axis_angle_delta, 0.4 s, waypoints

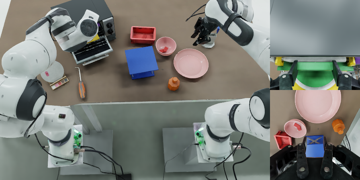R 384 -283 231, -2 35 -94, -100 -8 -1, 41. L 498 288 174, 58 27 -77, 41 -91 -1, 62. Camera -317 18 1165, 42 0 -91, -2 -100 -1

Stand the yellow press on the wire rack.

right position: 0.0 0.0 0.0; gripper: 4.2
left position: 0.4 0.2 -1.1; rotation: -0.83 -0.56 -0.08 0.5; gripper: 2.2
